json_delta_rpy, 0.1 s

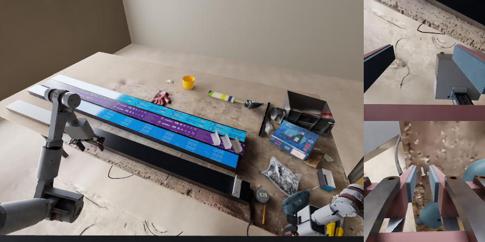R 250 -442 22, 0 0 -100, 90 -43 0, 18. L 533 410 192, 4 1 -100, 1 -100 -1, 78. Base. Camera 114 1 803, 71 0 -71, 0 -100 0

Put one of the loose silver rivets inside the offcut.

{"right": {"position": {"x": -0.3, "y": 0.2, "z": -2.2}, "grip": 0.25}}
